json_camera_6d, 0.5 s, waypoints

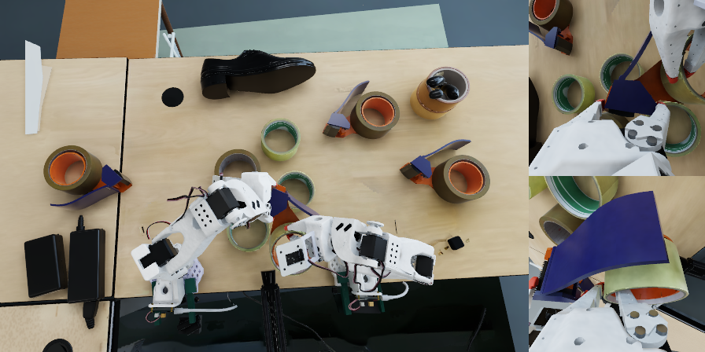R 50 110 553, -67 2 74, 21 97 16, 9. L 14 32 545, 43 -5 90, -5 100 8, 53. Camera 696, 2 -26 -96
{"right": {"position": [0.050, 0.110, 0.553], "rotation": [0.709, -0.259, 0.656, 0.205, 0.966, 0.159], "gripper": 0.009}, "left": {"position": [0.014, 0.032, 0.545], "rotation": [0.903, 0.083, -0.421, -0.053, 0.995, 0.082], "gripper": 0.053}}

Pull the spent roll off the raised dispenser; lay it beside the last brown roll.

{"right": {"position": [0.047, 0.109, 0.537], "rotation": [0.709, -0.276, 0.649, 0.236, 0.960, 0.149], "gripper": 0.024}, "left": {"position": [0.016, 0.035, 0.544], "rotation": [0.897, 0.106, -0.429, -0.078, 0.994, 0.083], "gripper": 0.013}}
